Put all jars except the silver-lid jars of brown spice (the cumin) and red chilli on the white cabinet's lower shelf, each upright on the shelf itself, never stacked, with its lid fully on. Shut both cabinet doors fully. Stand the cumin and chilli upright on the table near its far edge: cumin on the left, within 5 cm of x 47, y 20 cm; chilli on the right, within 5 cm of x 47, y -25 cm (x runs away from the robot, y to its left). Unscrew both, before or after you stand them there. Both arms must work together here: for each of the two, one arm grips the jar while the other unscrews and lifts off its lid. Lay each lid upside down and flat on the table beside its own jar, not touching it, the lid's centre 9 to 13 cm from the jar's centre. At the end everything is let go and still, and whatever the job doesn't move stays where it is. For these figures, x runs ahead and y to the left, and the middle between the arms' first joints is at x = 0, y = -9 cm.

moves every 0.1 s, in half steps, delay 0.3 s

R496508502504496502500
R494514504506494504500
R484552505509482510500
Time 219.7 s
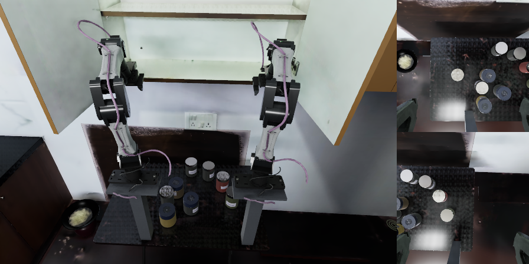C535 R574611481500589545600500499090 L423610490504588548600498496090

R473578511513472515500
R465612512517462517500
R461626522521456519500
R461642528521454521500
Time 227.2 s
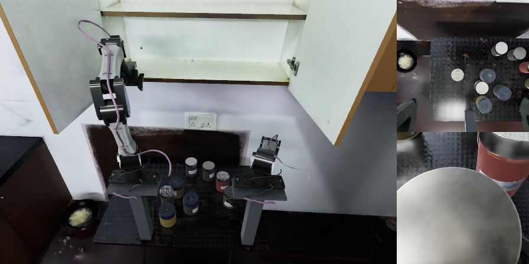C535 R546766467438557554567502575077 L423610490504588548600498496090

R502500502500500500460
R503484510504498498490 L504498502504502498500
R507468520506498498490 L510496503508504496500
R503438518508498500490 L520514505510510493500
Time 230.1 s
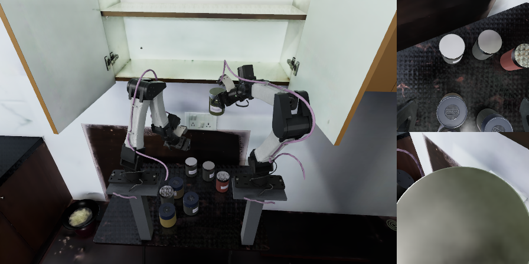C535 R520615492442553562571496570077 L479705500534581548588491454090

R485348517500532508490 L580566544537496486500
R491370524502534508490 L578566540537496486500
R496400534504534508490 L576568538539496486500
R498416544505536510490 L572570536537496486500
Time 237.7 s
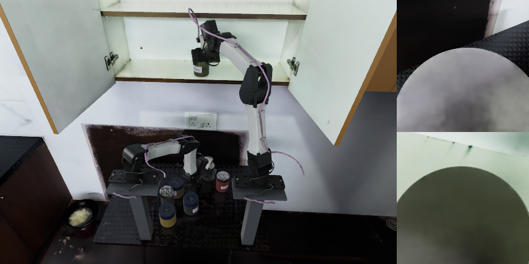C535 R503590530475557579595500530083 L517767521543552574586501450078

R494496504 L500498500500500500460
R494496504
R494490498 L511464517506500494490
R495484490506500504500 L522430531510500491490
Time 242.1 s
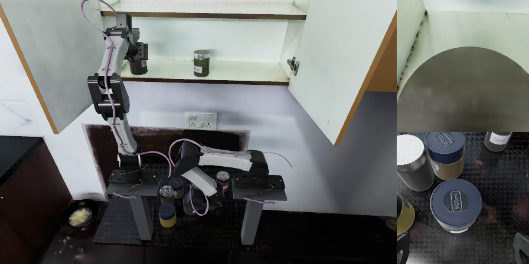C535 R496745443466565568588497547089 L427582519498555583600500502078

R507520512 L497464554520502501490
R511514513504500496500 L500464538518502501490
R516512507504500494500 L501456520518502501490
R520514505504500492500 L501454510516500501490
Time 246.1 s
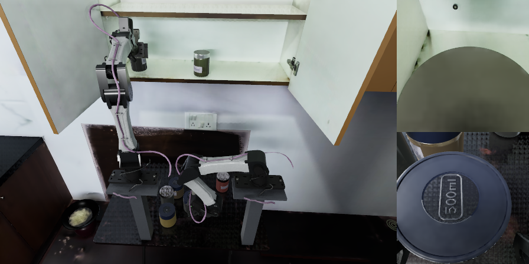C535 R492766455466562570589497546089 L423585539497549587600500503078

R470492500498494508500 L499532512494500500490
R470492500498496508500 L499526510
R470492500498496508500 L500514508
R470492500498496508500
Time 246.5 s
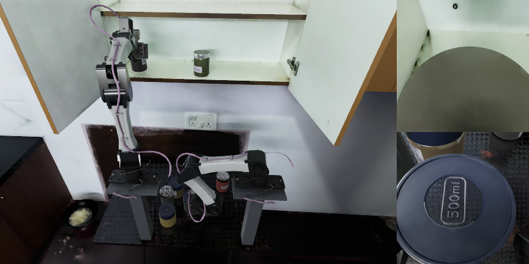C535 R492766455466562570588496547089 L423588540497550586600500503078

R470492500497496510500
R472492501498496508500
R478490501500496508500
R482490501500498506500
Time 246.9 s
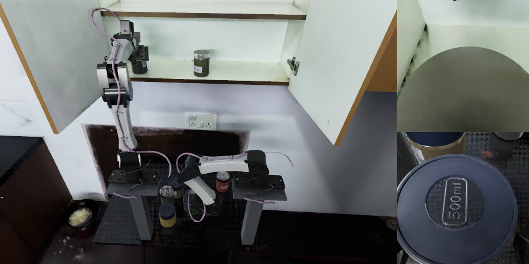C535 R491766455465562570588497547089 L423589541497551586600500503078

R484490501
R488492501
R494494502
hold
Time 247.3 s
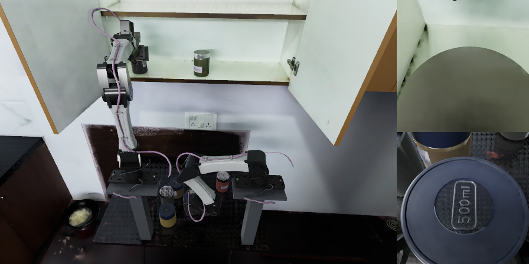C535 R489765455462562569588499548089 L423589541497551586600500503078

hold
hold
R494498506
R487496511500498504500
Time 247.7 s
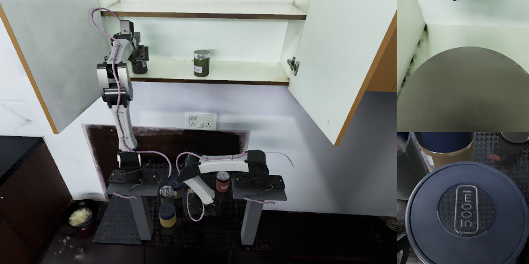C535 R488765456462561569588500548089 L423589541497551586600500503078

R485494517
R483494521
R491500516500498500500
R499504510500498496500
R502506502
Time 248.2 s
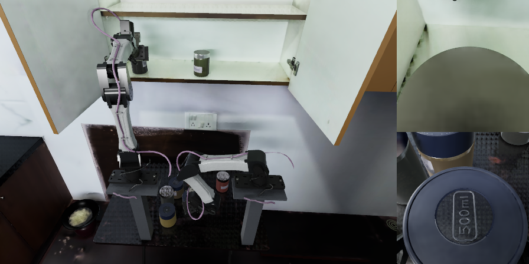C535 R487764458462561569588501548089 L423589541497551586600500503078

R502506498
R502506498
R504506498
R504506498
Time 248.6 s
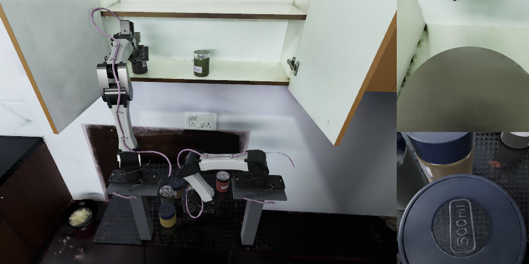C535 R487764459461561569588501548089 L423589541497551586600500503078

R504506498
R504506498
R504506498
R506506498
R506504498
R504504498
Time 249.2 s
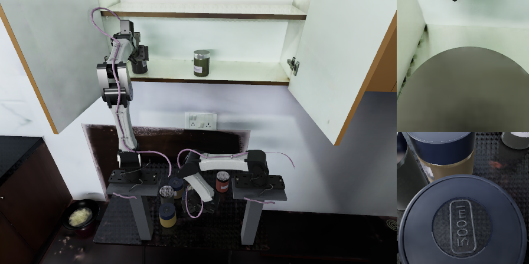C535 R486764459461561569587500548089 L423589541497551586600500503078

R504504498
R504502498
R504502500
hold
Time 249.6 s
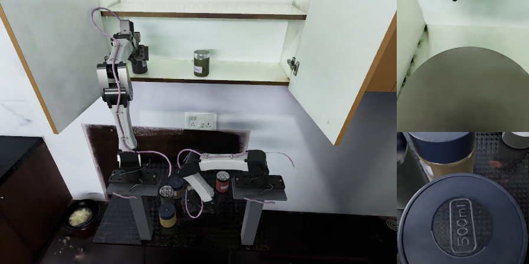C535 R487764459462561569587500549089 L423589541497551586600500503078

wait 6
R502500500500500500460 L500500500500500500514
R502500500500500500460 L500500500500500500513
R502500500500500500460 L500500500500500500512
R502500498500500500460 L500514496
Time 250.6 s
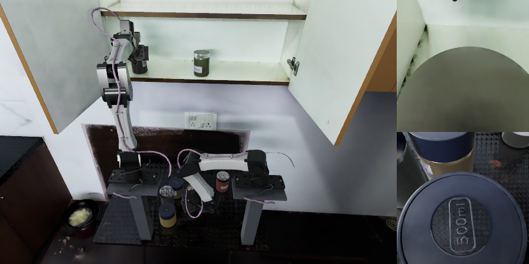C535 R487764459462562569587500549085 L423589541497551586600500503078

R502500500500500500460 L500526494490500499500
L500528492490500499500
R488478503502502506490 L501528482490500499500
R472456509503502510490 L501526472488500499500
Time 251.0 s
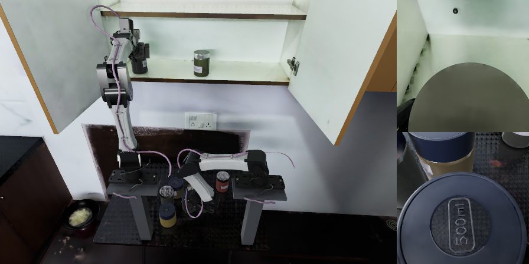C535 R487764459462562569587500549085 L423586542497547588600500503089

R467424512505504512490 L504520452488502497500
R457394518507504516490 L507508434492502498500
R459362522507506518490 L511506410494504498500
R469346524507510516490 L513508399494504498500
R478330529507514514490 L520524391490506497500
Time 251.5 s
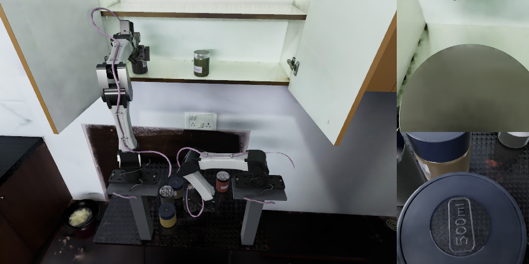C535 R488759459463563568587498549085 L423589538497552586600500503089

R484320533507518514490 L526538391488508497500
R490316540507522512490 L529560397484512497500
R498316542507526510490 L533574408482514495500
R508320544506526506490 L530580427486514497500
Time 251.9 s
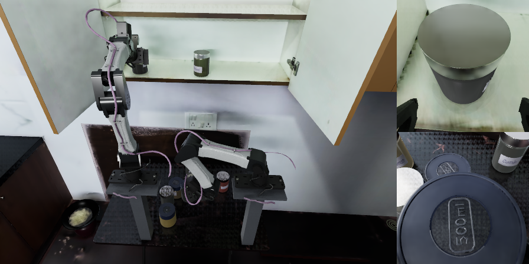C535 R486735461463561570589501546085 L425590521499553585600500502089

R518324543504526502490 L527580443490514499500
R528328543504524498490 L524598455490514501500
R536334542502524496490 L522610463490512501500
R544336538502520492490 L519634475490512503500
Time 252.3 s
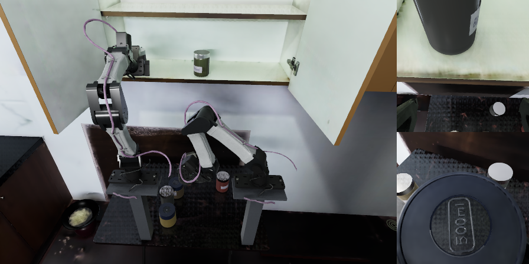C535 R485705467465558574592506538085 L429601507504559581600498497089

R552340533501518490490 L517650485490514503500
R559342529499514488490 L514668499488514505500
R555338529499512488490 L514676509488514505500
R555332527499508488490 L513668515494512506500
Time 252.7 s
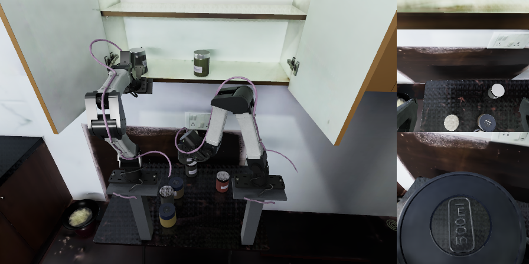C535 R489672475471554579595511528085 L432628500507568573600498492089

R553332521499504488490 L511662517498512506500
R555334513497500486490 L511652519504510508500
R558336509497498486490 L509646522507510510500
R560336505497498488490 L511642525512510509500
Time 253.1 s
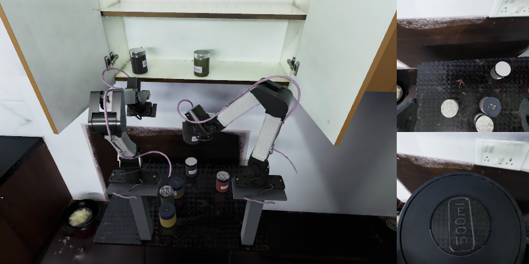C535 R496644481476553581597510523085 L434659498509576564599499487089

R560334501499498490490 L509636524514510509500
R562332499498498492490 L509624520518512505500
R562332499498498494490 L511614521522514501500
R568332501498498494490 L499606520524516501500
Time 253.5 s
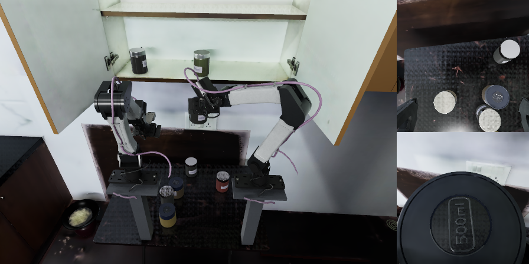C535 R504618484479554581598507521085 L436689496510581557598500482089

R568338503498498494490 L489602519526516501500
R562362511498500492490 L474600505524518499500
R555386517497500490490 L464602492522522499500
R551418523495500490490 L451600479522528495500
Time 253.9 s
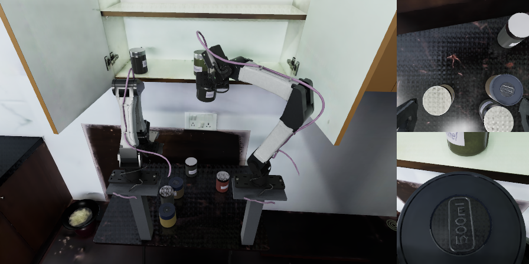C535 R514589488481552583598507518085 L435714492513583554597500477089

R547432528496500492490 L444602467522534491500
R542450534498500496490 L446596453527534483500
R536456542500500498490 L457592438531534476500
R531466558504502500490 L475574445539532476500
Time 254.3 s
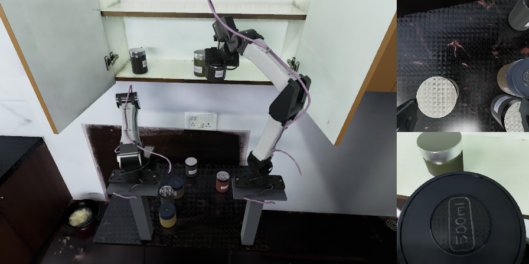C535 R523576495487555583599504514085 L423734487517580558596499474089

R526472571506502500490 L488556455545528478500
R520484583506502500490 L513538473541526482500
R513490593508502502490 L533528482533522482500
R499498588506500502490 L540516492523520485500
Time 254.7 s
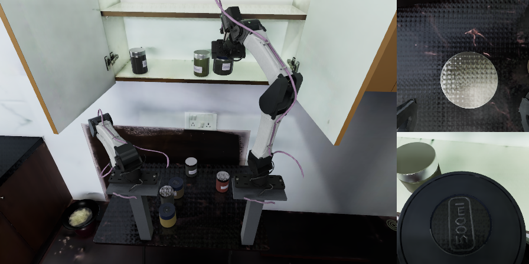C535 R529575504491558581600502509085 L409748481522569569596499471089

R492502582506498502490 L536510498517514489500
R485500561506496502490 L532504496510508491500
R486500543506494502490 L530502492505506488500
R489482523510496505490 L533500486501504486500
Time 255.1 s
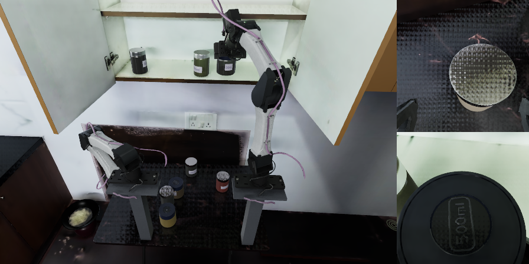C535 R532582518496563578600499506085 L408752482527559576593504464089

R491468514514496505490 L531500486499504486500
R493462510514498505490 L533500484499504486500
R494460508514498505490 L533500484499504486500
R494462508514498507490 L531502484499504486500
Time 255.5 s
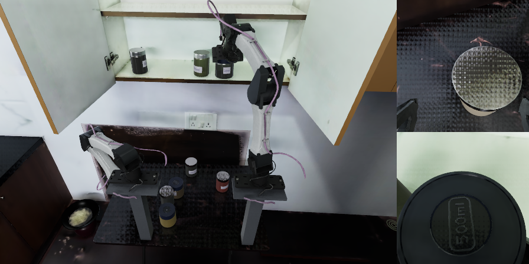C535 R531587523496566575600498507085 L407753483527558577593506463089

R496462506514498505490 L527502485499502488500
R496468506512498505490 L517500489498502494500
R498472504512500505490 L508500494
R498480502508500502490
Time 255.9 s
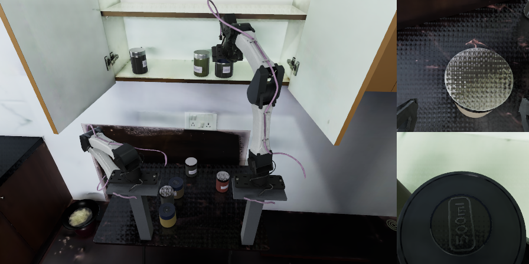C535 R530585523495564576600499508085 L411753482531556577592501462089

R500488498
R502494496
R502494494
R502494496
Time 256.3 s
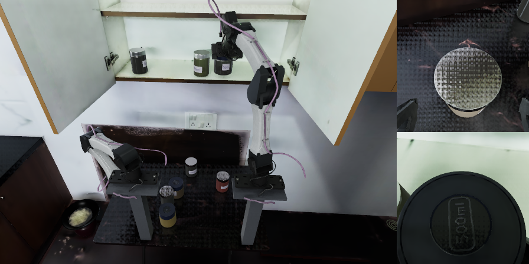C535 R530583525494562578600500508085 L412753481532556576592500461089

R502494496
R502494496
R502494496
R502494496
R502494496
R500496496
hold
R500504498
R500506500
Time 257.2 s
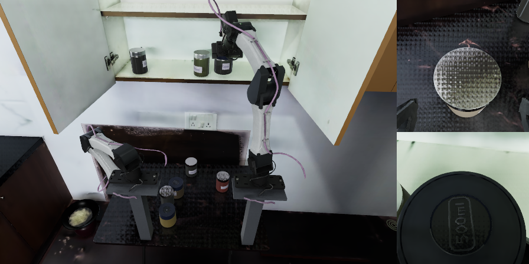C535 R530582524494561579600500508085 L412753481532556576592500461089

R500506500
R500504500
R500504500
R502504500
R500504500
R502504500
R500508504 L498514502
R501510510 L498526504500498502500
R499516518 L499548510
R499522526 L505564512498498502500
R499528528 L509566518
R496534532 L509558524
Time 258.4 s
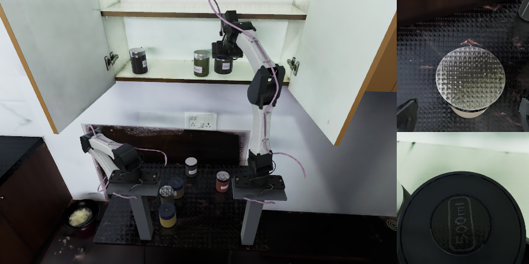C535 R530582524494561579600500508085 L411756482531556577592503461089

R495536528 L506544530498494498500
R495528524 L506532532498494498500
R495522520 L506520530498492498500
R497516516 L502514530498492498500
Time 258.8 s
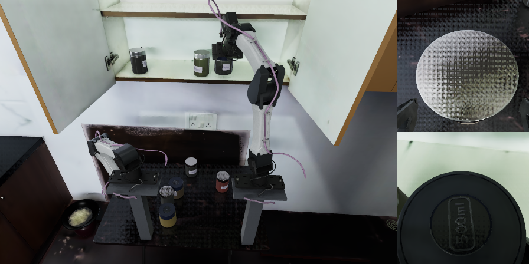C535 R530585526494562579600500508085 L413764485532556576591503459089

R497512514 L501508528500492498500
R499506512 L499506524500492498500
R499502510 L499502518498494496500
R499502510 L499502512498496496500
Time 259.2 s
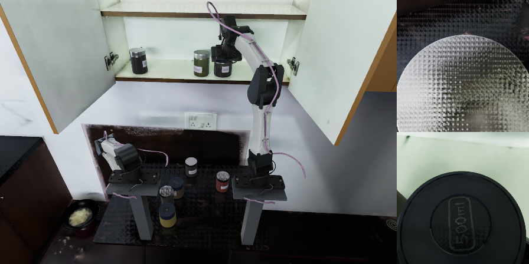C535 R530587527494562578600499508085 L416767489532556576591503459089

R500504508 L498502508
R500504508 L496502508
R498504504 L496502508
L496502508
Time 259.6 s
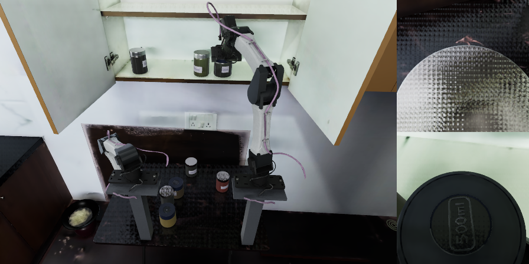C535 R530587528494561579600500507085 L416767491532556576592501460089

L496502508
L496502508
L496502506
hold
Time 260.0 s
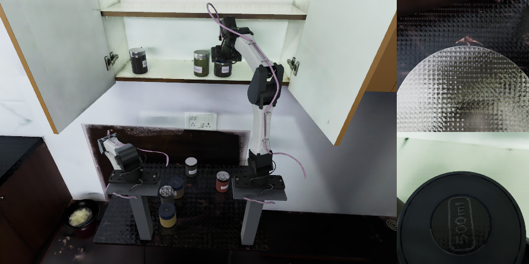C535 R530588528494561579600500507085 L416767491532556576592501461089

hold
hold
hold
R500500498500500500514 L500500500500500500460
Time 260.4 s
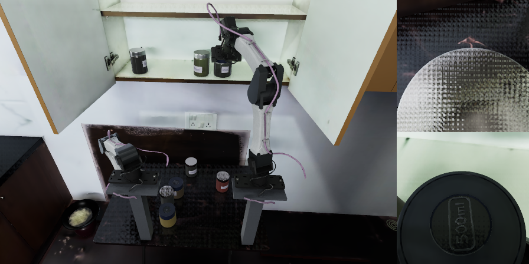C535 R530588528494561579600500508085 L416767492532556577592501461089

R500498498500500500506 L500500500500500500460
R500498498500500500506 L500500500500500500460
L500500500500500500460
R500508500 L500500500500500500460
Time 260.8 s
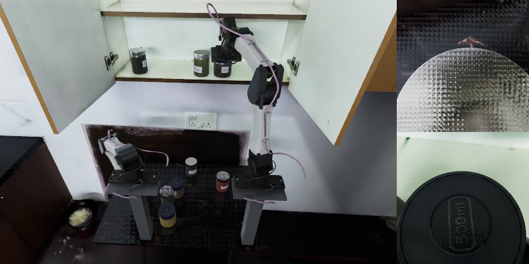C535 R530588528494561579600500508089 L416767492532556577592500461078

R500510500
R498506492 L493482510504500502490
R497504484 L487466519508500504490
R497502472 L491438522508502504490
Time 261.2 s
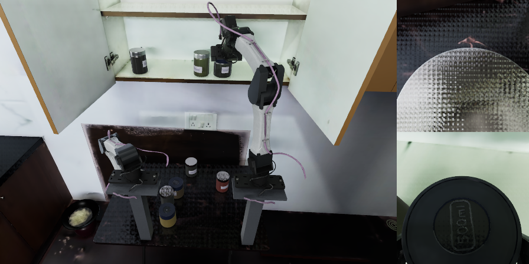C535 R530587528493560580600500508089 L416767492532556577592501461078

R500504462 L493410526512504505490
R495506448498500498500 L502372536514508505490
R489510441 L508350546518510505490
R483524433498502496500 L525328553520512505490
R478534431498502496500 L539320558520514505490
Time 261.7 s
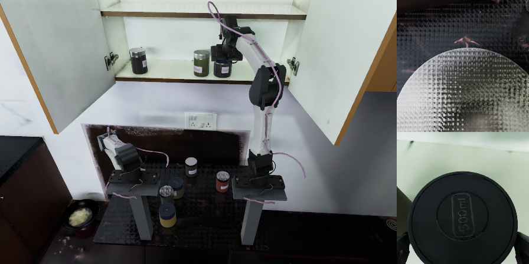C535 R529586524492560580600500509089 L417760490532559574592498462078

R470558424496500494500 L551316561520516503490
R462570424496500492500 L557316565518514503490
R454590426496498492500 L557316567520512503490
R450602427497498490500 L559318565518510501490
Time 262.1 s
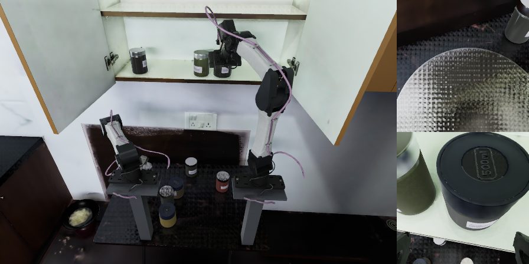C535 R524592509491562578599497514089 L427732495539558571588499453078

R449612433498496492500 L557320553514508499490
R449614439500494494500 L554322541510504497490
R449616445504492496500 L549326527506500496490
R447614449506492500500 L543336514
